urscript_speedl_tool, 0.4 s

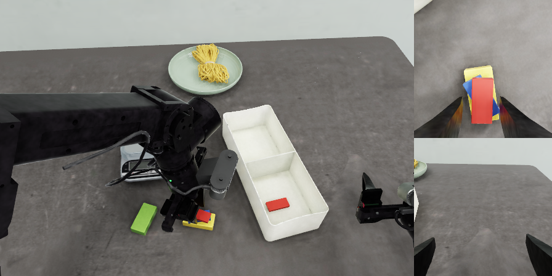R 318 499 340, -3 28 96, 100 -4 4, 88. L -20 572 319, 21 97 -9, -34 -1 -94, 35. Camera 609, 0 76 65, 100 0 0

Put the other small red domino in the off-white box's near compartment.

speedl(in_tool([0.000, 0.000, 0.000, 0.00, 0.00, 0.00]), a=5) # right
rq_move(0) # right
speedl(in_tool([0.000, 0.000, -0.001, 0.00, 0.00, -0.01]), a=5) # left
rq_move(255) # left
